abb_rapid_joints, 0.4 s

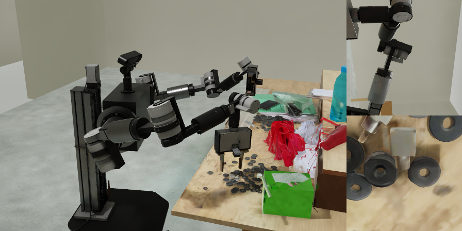R joints 23 62 -4 -69 107 104 107, 599 -386 44, -1 0 -100, -90 -43 1, 74. L joints -14 88 141 45 37 60 -41, 670 -50 306, -13 -99 9, 1 9 100, 74. Torso joints 318. Base. Head -18 22. Camera 570 -1861 802, -13 93 -34, 99 14 0
T_ROB_R: MoveAbsJ [22.6,61.6,-4.1,-69.4,106.5,103.6,106.9], vmax, fine, tool0;
T_ROB_R: g_MoveTo 74.0;
T_ROB_L: MoveAbsJ [-14.0,87.9,141.2,45.4,37.1,60.3,-40.7], vmax, fine, tool0;
T_ROB_L: g_MoveTo 74.0;
Set_torso [317.7];
Set_base [0.0,0.0,0.0];
Set_head [-17.8,21.9];

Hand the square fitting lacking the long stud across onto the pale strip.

T_ROB_R: MoveAbsJ [22.3,60.9,-4.2,-70.7,106.2,102.5,107.4], vmax, fine, tool0;
T_ROB_R: g_MoveTo 23.0;
T_ROB_L: g_MoveTo 24.3;
Set_base [-0.1,-0.1,0.0];
